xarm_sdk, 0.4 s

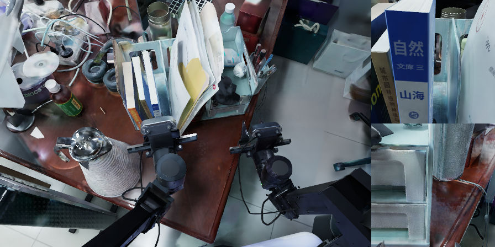R 396 -246 79, 99 -7 -14, -7 -100 1, 46. L 432 17 172, 99 -2 -14, -2 -100 0, 15. Camera 151 8 779, 38 -8 -92, -22 -97 0
right.set_servo_cartesian([396.2, -245.7, 78.7, 176.6, -81.8, -0.7])
right.set_gripper_position(444)
left.set_servo_cartesian([432.3, 17.4, 171.6, -178.4, -82.0, -2.9])
left.set_gripper_position(149)

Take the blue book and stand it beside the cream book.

right.set_servo_cartesian([395.9, -245.6, 78.6, 176.6, -81.8, -0.7])
right.set_gripper_position(448)
left.set_servo_cartesian([457.7, 8.9, 162.0, -182.1, -82.4, -1.2])
left.set_gripper_position(0)
